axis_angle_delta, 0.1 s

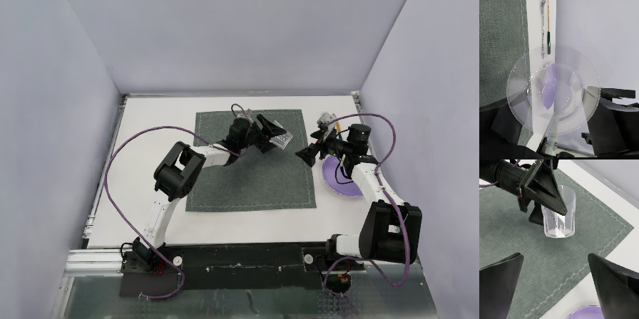R 363 -227 183, 61 73 -31, 77 -63 2, 91. L 433 -145 117, 49 -84 -23, 5 -24 97, 76. Camera -161 15 957, 51 -1 -86, -1 -100 0

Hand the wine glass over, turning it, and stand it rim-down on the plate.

right position: 0.3 0.9 0.1; rotation: 0.81 -0.44 0.39 5.5; gripper: 9.2
left position: -0.4 0.3 4.6; rotation: -0.96 0.23 0.14 10.4; gripper: 6.9
